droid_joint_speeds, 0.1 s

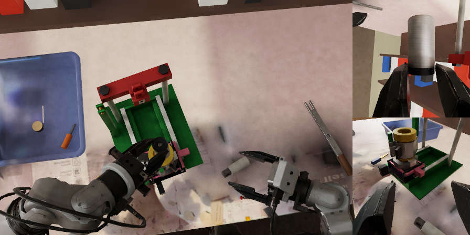R joints 9 -41 -24 -40 41 30 59, 209 -112 125, 43 87 -22, 90 -44 2, 58. L joints -66 66 -7 -32 29 -66 -58, 247 43 220, 58 -65 -50, 71 70 -9, 27. Camera 107 22 899, 27 -3 -96, -9 -100 0

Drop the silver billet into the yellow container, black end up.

[0.01, -0.04, 0.00, 0.02, 0.03, -0.02, -0.01, 0.25, 0.39, -0.25, 0.20, -0.25, 0.27, -0.13, -0.10, 1.00]
